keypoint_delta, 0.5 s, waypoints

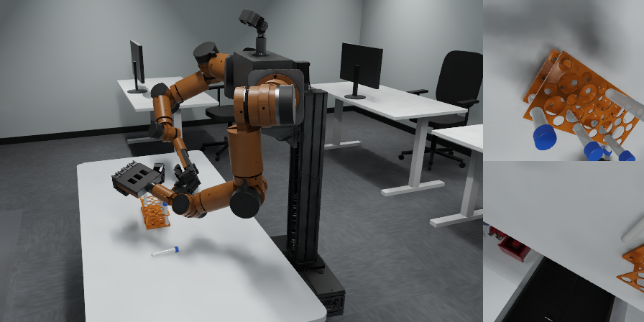R -311 845 1900, -75 64 -18, -12 14 98, 42, tips -96 -76 147, -98 -118 152, -75 -136 149, -37 -90 43, -19 -109 35. L -407 733 1697, 6 81 59, -100 4 4, 19, tips -96 80 143, -92 109 144, -58 111 138, -37 91 42, -19 109 35. Base. Head 0 60. Camera 886, 0 34 94, 100 0 0

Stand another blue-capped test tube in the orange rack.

R488506491500502504501500495t500499499i500500500m500499500r500500500l500500499 L500519500504499499495500500t501500500i500500500m500500500r500500500l500500500 E500500
